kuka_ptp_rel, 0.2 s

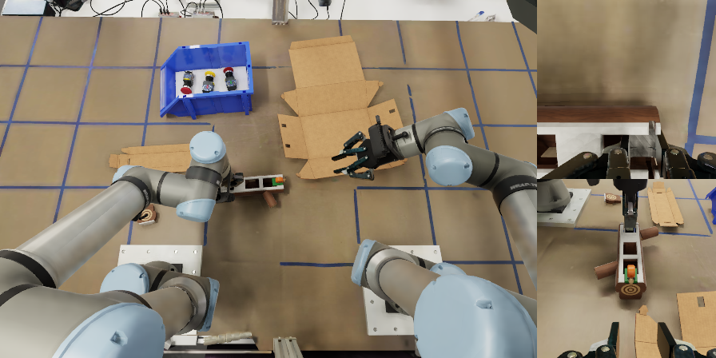R joints 70 -104 136 -96 -46 -126, 328 -151 173, -7 76 -64, 100 9 0, 36. L joints -101 -86 -143 -41 91 165, 299 183 48, -1 1 -100, -9 100 1, 24. Camera 28 52 959, 31 -1 -95, 0 -100 1

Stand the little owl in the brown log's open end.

R: GRIP(35.4)
L: GRIP(37.2)
